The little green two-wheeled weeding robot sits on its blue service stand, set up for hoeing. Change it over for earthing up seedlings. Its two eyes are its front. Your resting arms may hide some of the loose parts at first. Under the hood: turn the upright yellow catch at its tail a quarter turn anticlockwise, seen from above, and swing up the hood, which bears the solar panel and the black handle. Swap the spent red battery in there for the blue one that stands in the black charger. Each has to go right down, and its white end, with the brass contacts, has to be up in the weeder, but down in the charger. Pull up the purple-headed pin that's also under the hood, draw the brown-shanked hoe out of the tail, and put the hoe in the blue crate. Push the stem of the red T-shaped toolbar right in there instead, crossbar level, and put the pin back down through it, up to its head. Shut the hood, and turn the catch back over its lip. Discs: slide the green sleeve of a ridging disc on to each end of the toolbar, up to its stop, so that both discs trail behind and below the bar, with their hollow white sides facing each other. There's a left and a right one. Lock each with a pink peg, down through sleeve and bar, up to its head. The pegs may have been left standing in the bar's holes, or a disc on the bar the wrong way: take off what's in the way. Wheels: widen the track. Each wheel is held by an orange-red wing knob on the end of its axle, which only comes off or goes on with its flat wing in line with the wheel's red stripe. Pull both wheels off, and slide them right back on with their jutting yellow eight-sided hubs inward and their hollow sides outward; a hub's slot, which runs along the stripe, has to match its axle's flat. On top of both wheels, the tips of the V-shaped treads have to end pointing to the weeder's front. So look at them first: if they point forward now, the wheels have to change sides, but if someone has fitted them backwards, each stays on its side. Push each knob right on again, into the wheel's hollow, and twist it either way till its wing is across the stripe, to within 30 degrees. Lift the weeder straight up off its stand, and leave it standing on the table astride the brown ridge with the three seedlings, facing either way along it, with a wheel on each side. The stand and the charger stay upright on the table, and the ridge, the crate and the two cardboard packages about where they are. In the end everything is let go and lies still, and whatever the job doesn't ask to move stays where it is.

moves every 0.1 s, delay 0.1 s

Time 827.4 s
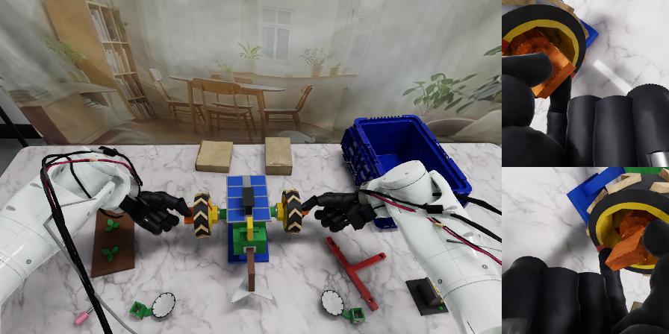C548 R532654352400501494501406467035e582611260 L466653350600504492497600508009e408599267

R499501499518500501500
R499501499518501502500
R499501499518501502500
R500502499518500502500
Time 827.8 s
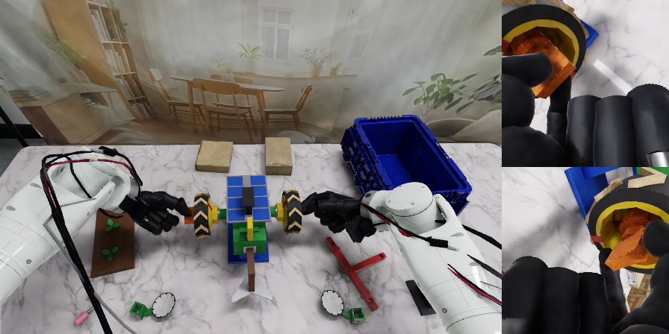C548 R532654353400501495503418442035e581615252 L466653350600504492497600508009e408599267

R500502499517500502500
R499501499517500502500
R499501500518501502500
R500502500518501502500
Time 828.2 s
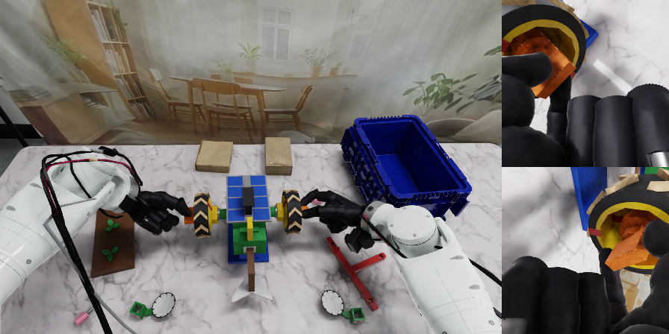C548 R532654353400500495504437423035e580617246 L466653350600504492497600508009e408599267

R500503499517500501500
R500503500517500501500
R500502500517500502500
R500502500517500502500
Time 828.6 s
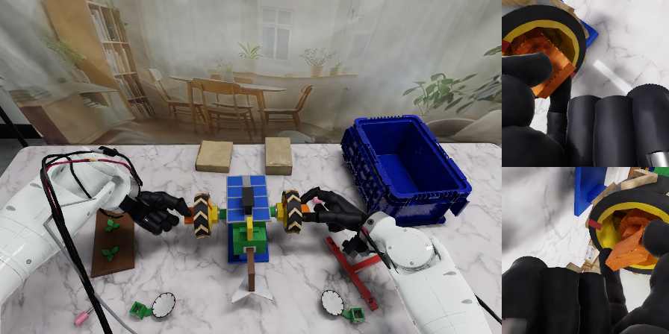C548 R532654353400499494506460409035e578619244 L466653350600504492497600508009e408599267

R500502501517501501500
R500502501518501501500
R499502501518500502500
R499502501509500501500
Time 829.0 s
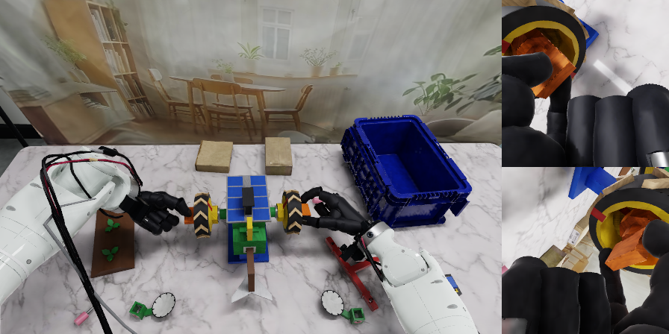C548 R532654353400499494506486401035e576619246 L466653350600504492497600508009e408599267

R499502501
hold
hold
hold
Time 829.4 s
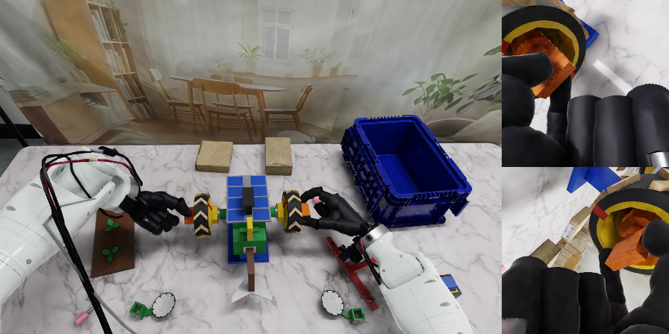C548 R532655353400499495506488401035e575619248 L466653350600504492497600508009e408599267

R499501500500500500527 L499500500500500500525
R500501500500500500527 L499500500500500500525
R500499501500500500513 L499500500500500501512
R500498501
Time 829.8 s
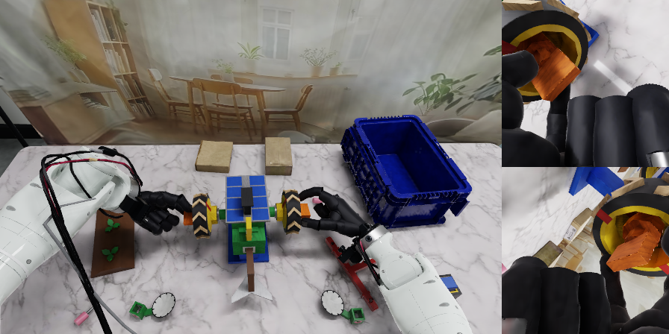C548 R532655353400499495505487401054e575619248 L467653350600504492497600508026e408599267

R500498501
R500498500
hold
R506493501
R512488502
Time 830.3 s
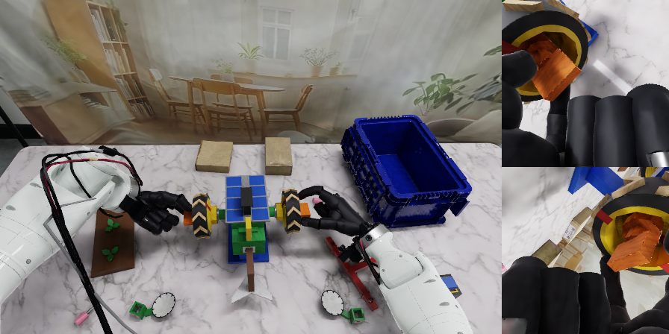C548 R532654353400499494506487401054e575618248 L466653350600504492496600508026e408599267

R517486503
R519487503
R512493501 L491500503
R506499500 L481499507
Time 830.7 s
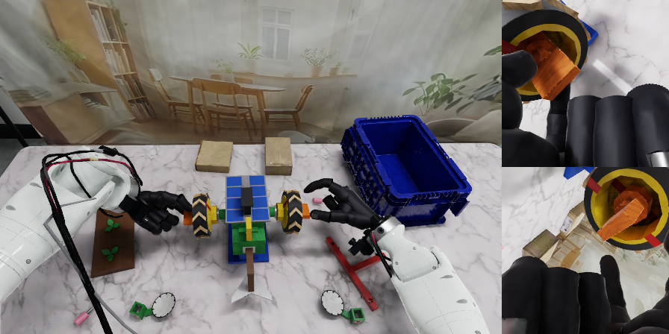C548 R538648355400499494506488401055e578618247 L466653350600504492496600508026e407599267

R502502499 L478498509503501501500
R501502500 L482498509506502503500
R502502500 L490497508510504505500
R502502500 L495497509513505507500
